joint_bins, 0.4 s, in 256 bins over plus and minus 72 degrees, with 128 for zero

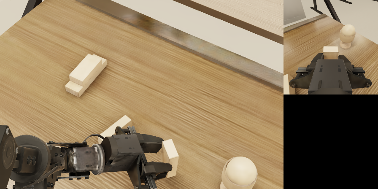R joints 26 0 63 -99 56 151, 261 -25 67, 69 -58 -43, -65 -76 -2, 29. Camera 3 -154 576, 53 32 -79, 53 -85 0

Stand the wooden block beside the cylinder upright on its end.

128 131 128 126 129 132 0
